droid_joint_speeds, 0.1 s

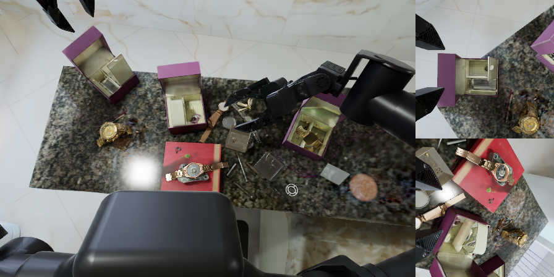R joints 72 -118 -60 -107 -35 -20 50, 383 -90 101, -12 71 -70, 78 50 37, 58. L joints -127 40 -124 -64 26 -20 -91, 546 304 234, 0 1 -100, -80 60 1, 55. Camera 113 -52 761, 29 4 -96, 9 -100 -1

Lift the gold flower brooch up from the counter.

[-0.16, -0.99, 0.03, 0.92, 0.81, -0.94, 0.58, 0.44, 0.00, 0.00, 0.00, 0.00, 0.00, 0.00, 0.00, 0.46]
